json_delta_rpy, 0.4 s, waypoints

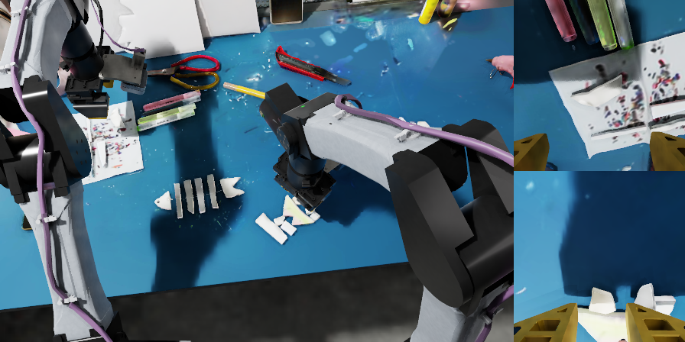R 292 -56 24, 0 1 -100, -70 -71 -1, 27. L 470 319 77, -2 1 -100, -100 -3 2, 62. Camera 0 -5 719, 44 4 -90, 2 -100 -3

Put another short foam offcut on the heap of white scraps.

{"right": {"position": {"x": -0.2, "y": 0.2, "z": -13.4}, "rotation": {"roll": -0.6, "pitch": 0.8, "yaw": -0.3}, "grip": 0.15}, "left": {"position": {"x": 0.0, "y": -0.1, "z": 0.0}, "rotation": {"roll": -0.1, "pitch": 0.0, "yaw": 0.0}}}
